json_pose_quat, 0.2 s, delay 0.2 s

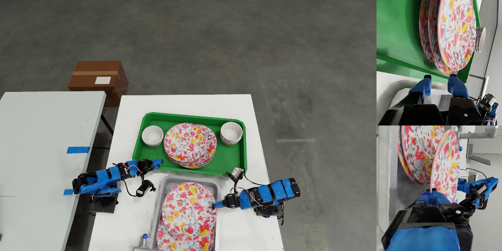R -44 -116 123, -18 89 -42, -8 41 91, 2. L 113 121 106, 42 -74 -53, 27 -45 85, 29. Camera -199 -33 934, 53 4 -85, 5 -100 -1
{"right": {"position": [-0.044, -0.116, 0.123], "rotation": [0.057, 0.083, -0.839, -0.535], "gripper": 0.002}, "left": {"position": [0.113, 0.121, 0.106], "rotation": [0.470, 0.844, 0.227, 0.120], "gripper": 0.029}}

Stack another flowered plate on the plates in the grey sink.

{"right": {"position": [-0.083, -0.106, 0.107], "rotation": [0.092, 0.143, -0.836, -0.522], "gripper": 0.000}, "left": {"position": [0.149, 0.115, 0.100], "rotation": [0.497, 0.812, 0.264, 0.154], "gripper": 0.030}}
